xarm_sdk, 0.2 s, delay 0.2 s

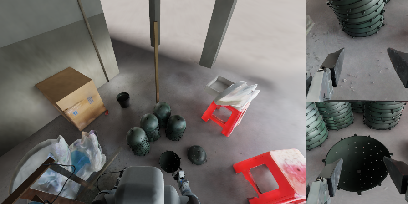R 312 -212 242, 83 19 -53, 20 -98 -5, 62. L 300 208 230, 79 -15 -59, -23 -97 -7, 60. Camera -42 -58 1530, 66 4 -75, 3 -100 -3
right.set_servo_cartesian([312.2, -212.0, 241.5, -174.7, -57.8, 7.1])
right.set_gripper_position(518)
left.set_servo_cartesian([299.8, 208.0, 230.2, -173.0, -53.2, -19.2])
left.set_gripper_position(502)

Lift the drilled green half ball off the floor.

right.set_servo_cartesian([319.4, -222.1, 248.2, -169.6, -60.5, 8.1])
right.set_gripper_position(0)
left.set_servo_cartesian([301.3, 154.6, 226.7, -170.4, -52.2, -31.5])
left.set_gripper_position(370)
